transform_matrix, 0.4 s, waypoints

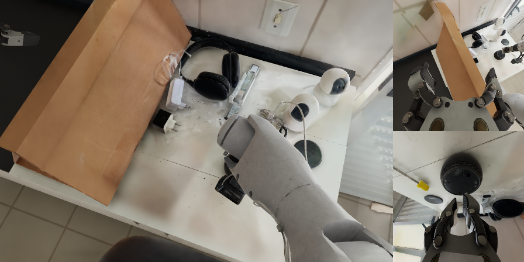R 498 -35 77, 26 -8 -96, 22 97 -2, 14. L 456 446 432, 76 -33 -56, -39 -92 1, 121. Camera 177 -13 904, 37 15 -92, 37 -93 0
right matrix: -0.939 0.223 0.263 0.498 0.209 0.974 -0.082 -0.035 -0.275 -0.022 -0.961 0.077; gripper: 0.014
left matrix: 0.518 -0.393 0.759 0.456 -0.209 -0.919 -0.333 0.446 0.829 0.014 -0.559 0.432; gripper: 0.121

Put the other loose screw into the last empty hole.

right matrix: -0.932 0.350 0.094 0.452 0.340 0.934 -0.104 -0.014 -0.124 -0.065 -0.990 0.072; gripper: 0.013
